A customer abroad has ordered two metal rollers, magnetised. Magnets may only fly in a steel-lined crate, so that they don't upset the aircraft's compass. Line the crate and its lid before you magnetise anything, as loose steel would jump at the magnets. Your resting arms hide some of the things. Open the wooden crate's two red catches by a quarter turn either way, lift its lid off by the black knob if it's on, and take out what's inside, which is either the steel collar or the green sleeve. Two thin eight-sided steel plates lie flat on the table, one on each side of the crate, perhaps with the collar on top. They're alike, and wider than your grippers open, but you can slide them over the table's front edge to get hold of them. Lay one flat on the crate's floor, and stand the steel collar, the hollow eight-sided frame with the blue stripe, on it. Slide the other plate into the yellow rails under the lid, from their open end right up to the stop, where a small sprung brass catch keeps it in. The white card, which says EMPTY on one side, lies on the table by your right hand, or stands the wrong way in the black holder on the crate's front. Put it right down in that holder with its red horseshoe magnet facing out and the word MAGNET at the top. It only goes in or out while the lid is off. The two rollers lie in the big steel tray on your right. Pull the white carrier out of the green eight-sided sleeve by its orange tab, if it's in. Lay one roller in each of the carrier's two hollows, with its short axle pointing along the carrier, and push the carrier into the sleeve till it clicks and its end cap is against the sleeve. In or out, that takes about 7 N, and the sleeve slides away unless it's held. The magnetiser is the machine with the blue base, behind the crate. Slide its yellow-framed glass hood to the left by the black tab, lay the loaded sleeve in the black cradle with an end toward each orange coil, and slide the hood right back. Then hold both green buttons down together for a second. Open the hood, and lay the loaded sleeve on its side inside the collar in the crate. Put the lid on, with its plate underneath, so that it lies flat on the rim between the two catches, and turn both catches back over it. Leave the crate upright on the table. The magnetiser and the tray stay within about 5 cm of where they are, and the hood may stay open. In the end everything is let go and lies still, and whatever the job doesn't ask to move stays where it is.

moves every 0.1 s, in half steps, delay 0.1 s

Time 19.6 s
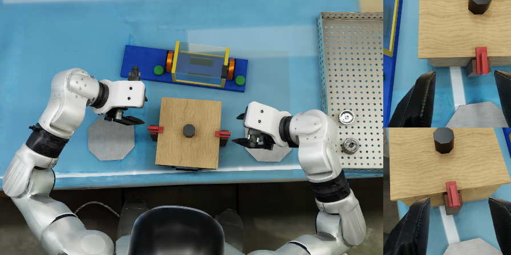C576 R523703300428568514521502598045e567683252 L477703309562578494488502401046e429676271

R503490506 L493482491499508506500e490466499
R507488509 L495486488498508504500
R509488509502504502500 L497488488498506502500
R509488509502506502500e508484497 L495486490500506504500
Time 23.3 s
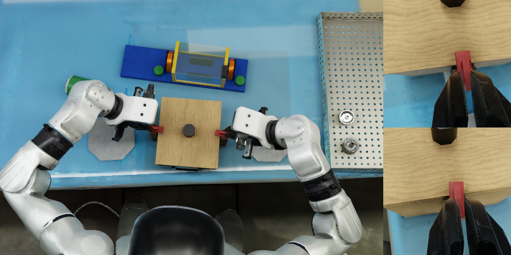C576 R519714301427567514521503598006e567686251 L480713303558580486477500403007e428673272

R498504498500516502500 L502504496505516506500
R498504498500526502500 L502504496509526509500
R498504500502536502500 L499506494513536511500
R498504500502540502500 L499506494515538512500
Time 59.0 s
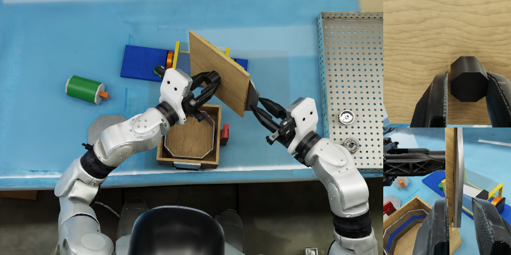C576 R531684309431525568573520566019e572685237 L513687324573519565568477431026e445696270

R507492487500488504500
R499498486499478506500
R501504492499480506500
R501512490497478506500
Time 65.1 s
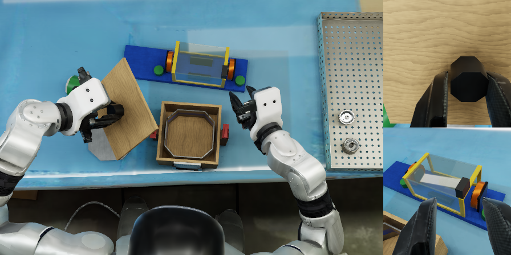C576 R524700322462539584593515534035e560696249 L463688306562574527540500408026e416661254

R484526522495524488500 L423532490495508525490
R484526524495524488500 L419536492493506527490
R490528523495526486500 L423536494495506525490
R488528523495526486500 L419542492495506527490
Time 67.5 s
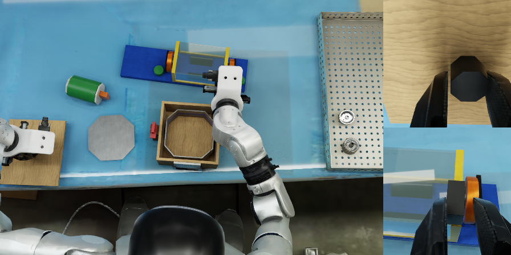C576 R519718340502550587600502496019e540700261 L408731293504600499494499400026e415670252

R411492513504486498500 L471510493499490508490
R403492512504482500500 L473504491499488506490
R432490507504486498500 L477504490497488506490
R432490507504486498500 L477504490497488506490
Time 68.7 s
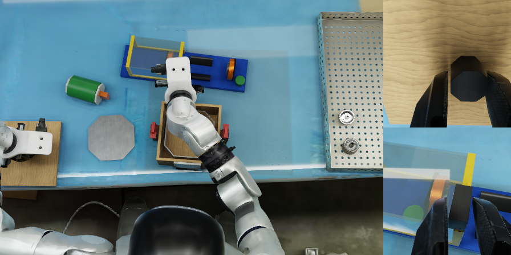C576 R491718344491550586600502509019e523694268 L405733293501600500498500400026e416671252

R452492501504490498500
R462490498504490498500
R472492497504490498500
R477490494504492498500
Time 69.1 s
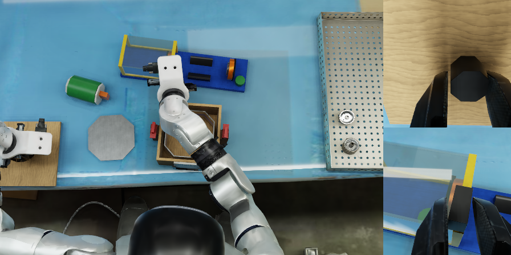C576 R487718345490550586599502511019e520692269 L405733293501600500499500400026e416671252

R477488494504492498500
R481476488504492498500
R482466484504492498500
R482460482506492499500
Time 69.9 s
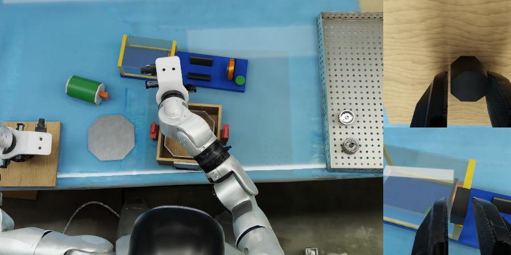C576 R487713342488549586599501513019e522693269 L405733293501600500499500400026e416671252

R491474489
R489476489504494500500
R489482491504496500500
R489486495
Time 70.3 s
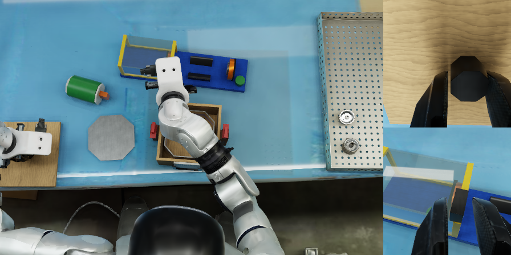C576 R487711341488549586599501513019e522693269 L405733293501600500499500400026e416671252

R488488497
R485490495504494500500
R485488495504494500500
R485488495504496500500
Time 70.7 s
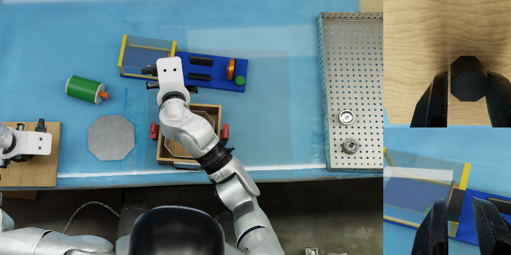C576 R487710341488549586599501513019e523693268 L405733293501600500499500400026e416671252

R490492497
R492494499
R492494499
R494496501
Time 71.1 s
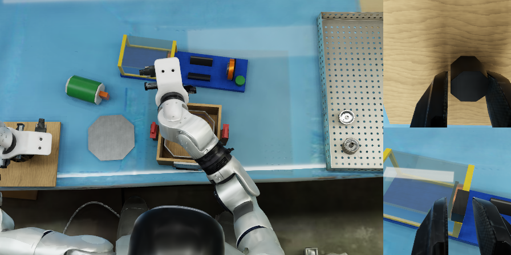C576 R486710340487548587599500514019e523693268 L405733293501600500499500400026e416671252

R498496500
hold
hold
hold
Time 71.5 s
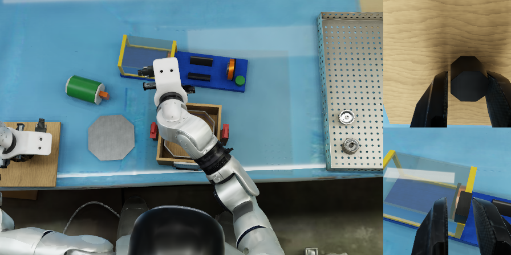C576 R486709340487548587599501515019e525694268 L405733293501600500499500400026e416671252

hold
R522496480504488500500 L500500500500500500520
R542490461508476497500 L500500500500500500520
R537486454508474497500 L500500502500500500516
R531482449508470499500 L501500508
R539484446510468499500 L503498508
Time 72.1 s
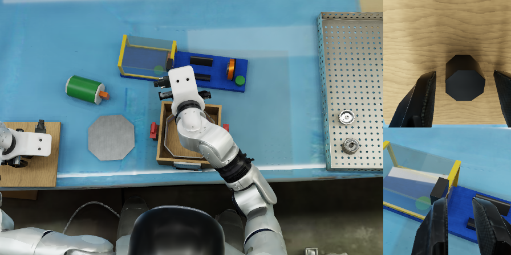C576 R493708335478545587597498525019e533698265 L404733292500600498499498400045e416671252

R541486453508472499500 L503498506
R531484454508472501505 L506470503
R537486454508474501505 L507440505502502500500
R548486455508476501500 L511422507
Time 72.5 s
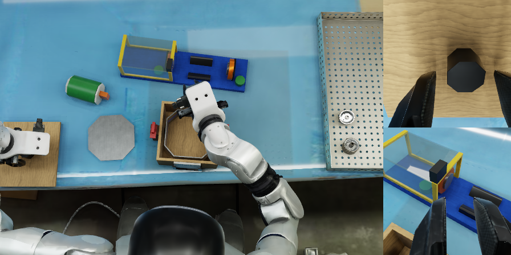C576 R500706326464541584591495542022e547699259 L404730292499600498499498400045e415669252

R547478451510472503500 L530430517504514500512
R553476450510470503500 L549438525504524500512
R548476459510476501500 L549452527506524501507
R546474459512476503500 L551456527506526503514
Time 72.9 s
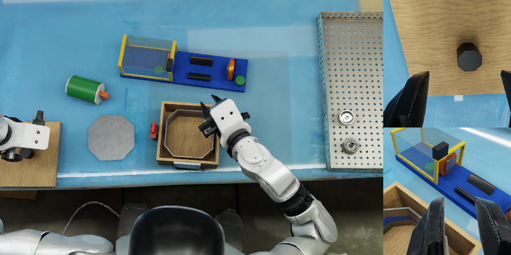C576 R509705317449539577582493557023e560696249 L409718295499600500490500401056e415663251

R554474456514474501500 L555456528507530505513
R555476464514478501500 L551460527506528503507
R555470464516476500500 L554470518506530503507
R560472460516476500500 L562474516507532505507
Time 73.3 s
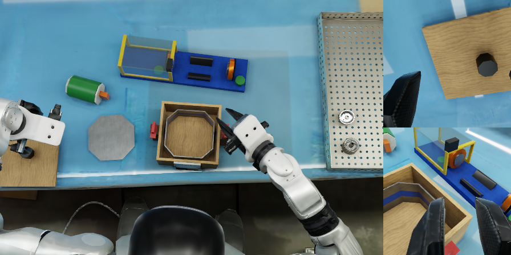C576 R517702307434533568569491572023e569690236 L418710300497600504472503404073e416661253

R563478467514482497500 L558478514507530505500
R561474465516478496500 L559484508506530503500e505486508
R566476459516476496500 L564490499506532503500e505484506
R563480463514480495500 L557498492504528504500
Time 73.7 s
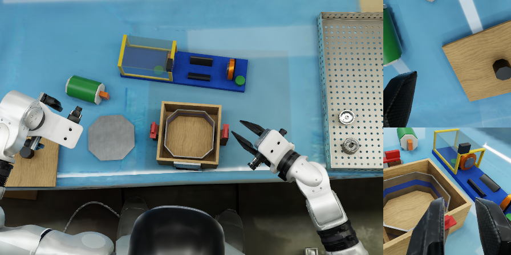C576 R524700300425529560559487580023e572686228 L427707302494599509456505410076e416661254

R564476463514480495500 L561502490502530504500
R568478459514476495500 L564496495507532505500
R566484461512480495500 L560494496506530503500
R544488481508492497500 L564496493507532505500
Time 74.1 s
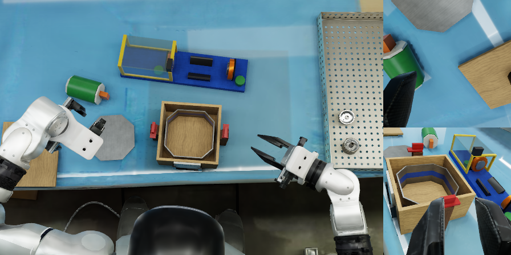C576 R533697292417527548544480587023e573684223 L438707300494599511440506420076e417660255

R525494493 L574494492509536505500
R516496500 L558496496508530503500e510496521
R516498502 L556496494507530505500e513494525
R516498502 L565500489505532506500
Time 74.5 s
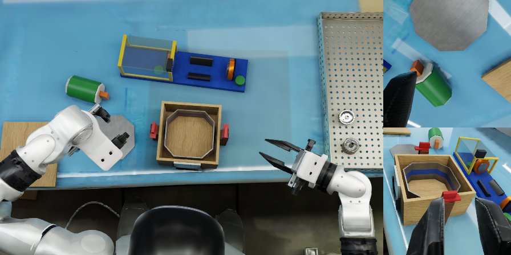C576 R536696290415526546541478589023e573684222 L448706299494598517426507433076e418662259

R514498503 L557506488502528504500
R510498501 L555500492507528505500
R506498501 L566496493509534507500
R504500502 L556494496507528505500e524492536
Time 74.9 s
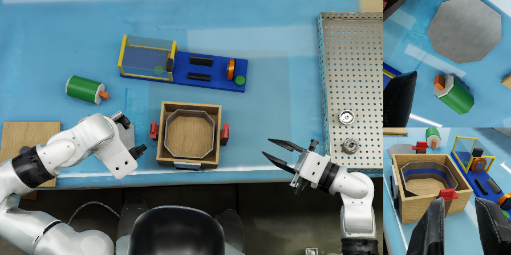C576 R537696290416526547543478588023e573683222 L461706297495598520413506451076e422663265

L554496494507528505500e528484535
L563502487505532506500
L559508484502528504500
L553508484507526505500
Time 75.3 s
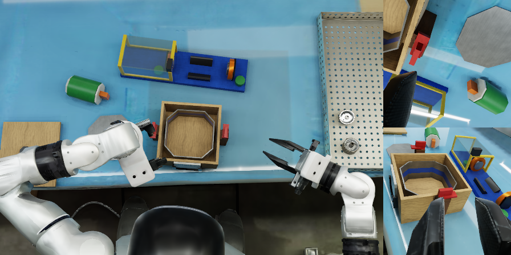C576 R538696290416526548543478588023e573683222 L471706295496597524406504467076e428662272

L560512480509530505500e544494538
L562510479508530503500e546488535
L555520472507526505500
L559530464504528504500
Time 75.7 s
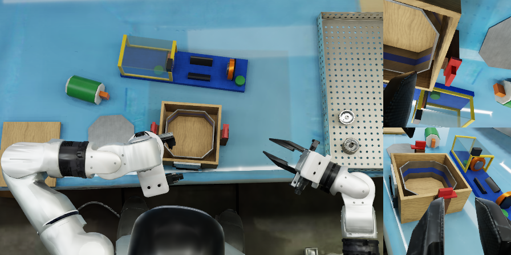C576 R538696290416526548543478588023e573683222 L479708292497596528402503481076e434662278

L563528463506530503500
L540514480508518503500e549488523
L532512483508516503500e546478519
L530516481504514502500
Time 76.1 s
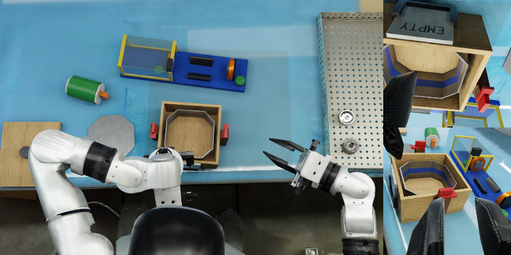C576 R538696290416526548543478588023e573683222 L488712287499595532400500495076e445664283

L533520472500516502500
L531512485504514500500
L525508489506512499500e539478508
L521504494506510499500e537470506
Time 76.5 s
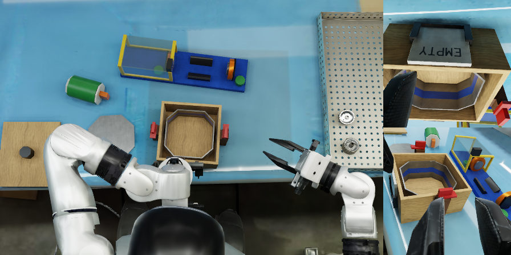C576 R538696290416526548543478588023e573683222 L492715283500595531400499503076e450664285

L517506490502508502500
L514510484500508502500
L517506488502508500500
L519504492504508500500e532478501
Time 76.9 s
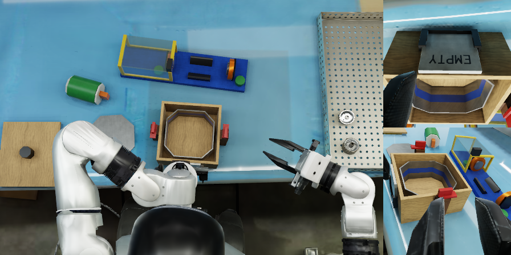C576 R538696290416526548543478588023e573683222 L494717281500595532400498506076e455660285

L516502496504506500500e530470501
L508502497
L502504496
L506500497
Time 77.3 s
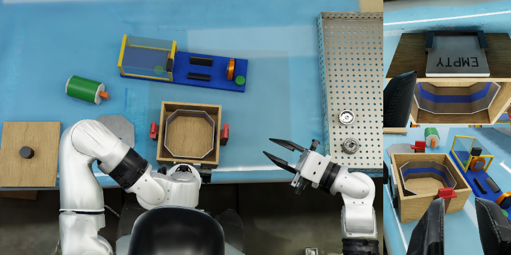C576 R538696290416526548543478588023e573683222 L496717281500594533400498507076e459658286

L506498497
L506498497
L504498500
hold
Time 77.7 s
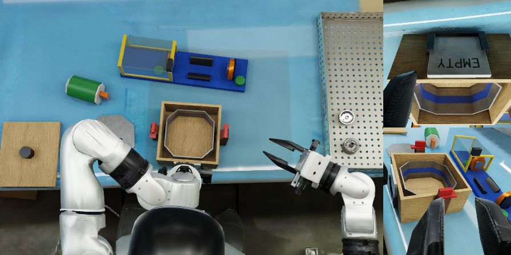C576 R538696290416526548543478588023e573683222 L496717280501594533400498508076e459658286

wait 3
L502512504504502500500
L503524510506502497500
L503522512506498497500
L501522512506496499500
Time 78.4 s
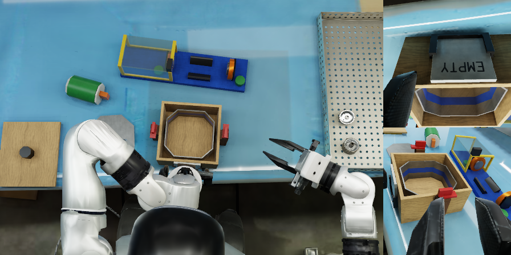C576 R538696290416526548543478588023e573683222 L497720281502594535401498510076e461659286

L501520510506498499500
L499520510e512502501
L499518510504496500500e512500499
L499518510
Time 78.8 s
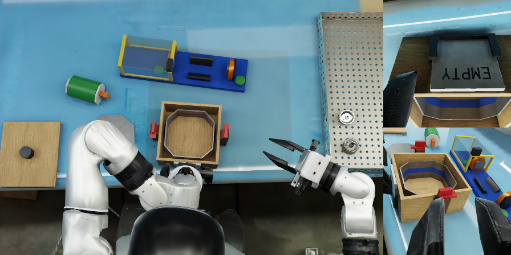C576 R538696290416526548543478588023e573683222 L497723283503592538401499511076e462660286

L497516512
L497514514
L497512508
L496508504
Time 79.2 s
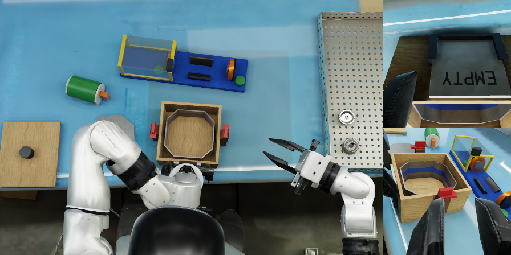C576 R538696290416526548543478588023e573683222 L498725284503592539400499510076e463660286

L496504502
L496502500
L496502500
L496502500
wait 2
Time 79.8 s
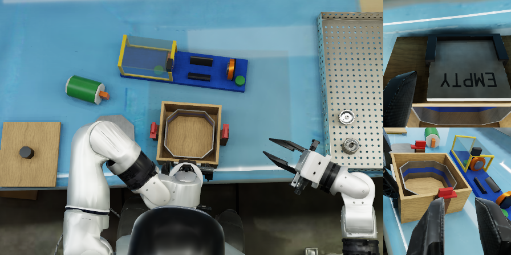C576 R538696290416526548543478588023e573683222 L497725285502592539400498509076e463661286

hold
L498500500500500500460
L498500500500500500460
L500500500500500500460
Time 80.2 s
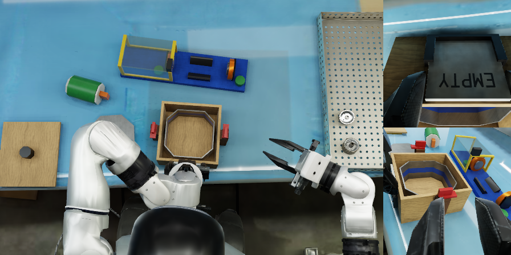C576 R538696290416526548543478588023e573683222 L497725285502592539400498509060e463661286

L500500500500500500460
L498500500500500500460
L498502500500500500460
hold
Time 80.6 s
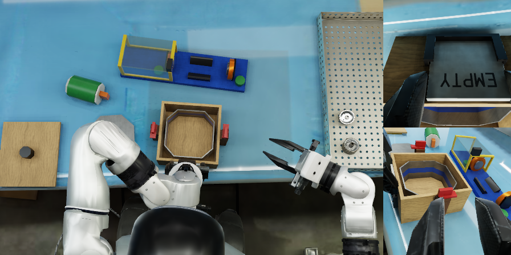C576 R538696290416526548543478588023e573683222 L497725285502592539400499509059e463661286

hold
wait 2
L500484500
L500468500
L500454500
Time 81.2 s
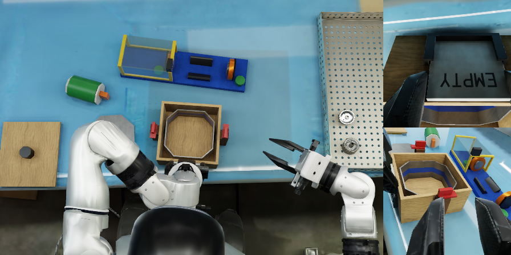C576 R538696290416526548543478588023e573683222 L497724285502592539400499509059e462660286

L502448500
L502438498
L502426496
L506434499497492494490
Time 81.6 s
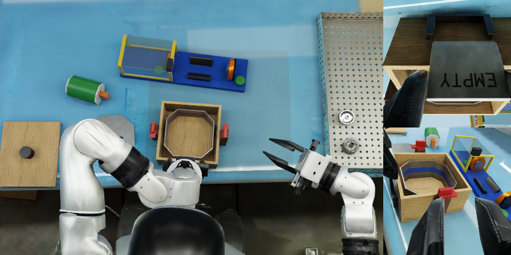C576 R538696290416526548543478588023e573683222 L496713285501592539400498508059e459653285

L510446503493482491490
L511462513491470487490e493472491
L514468521490464485490e495474492
L513474525488460485490
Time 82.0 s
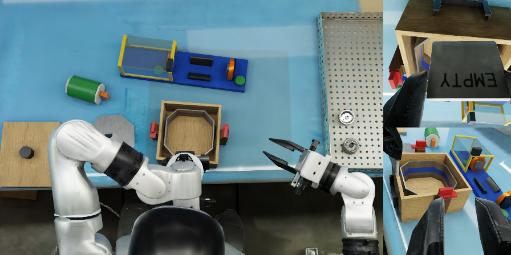C576 R538696290416526548543478588023e573683222 L497707286501594535400502496059e456649284

L513476525486458483490
L515474527488458483490
L513472527488458483490
L513472525488458483490
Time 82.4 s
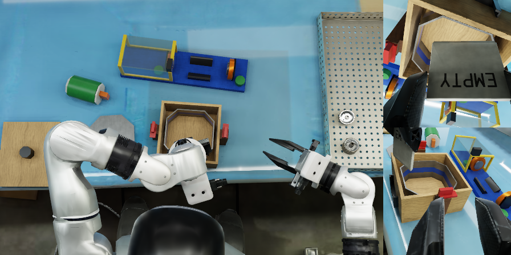C576 R538696290416526548543478588023e573683222 L499703290501596527406510468059e455648283

L513472525488456483490e502486496
L515472525488456483490e506484495
L515472527488456483460
R488498503510508501500 L515474525488458483464
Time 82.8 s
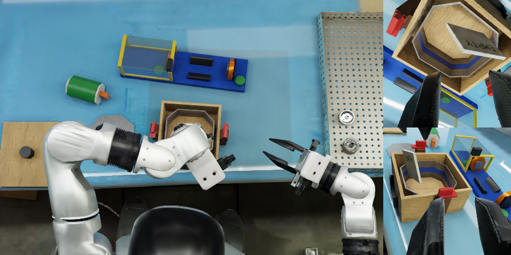C576 R538696290416526548543478588023e573683221 L499700293501598521416512447029e455647283

R479496506518516500500 L516472522490460483480
R500500500500500500500 L500500500500500500500
R500500500500500500500 L500500500500500500500
R504502502
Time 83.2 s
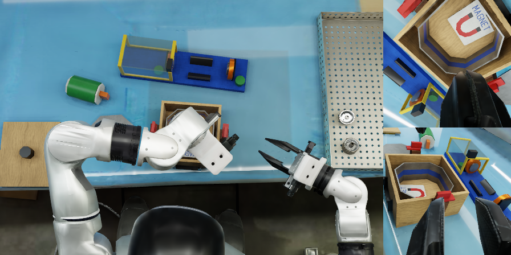C576 R537696291418525551545474585023e572684220 L500699295502599517424513436000e456647283

R496504496 L507492507500494496500
L506492503
L506492501
L508492499
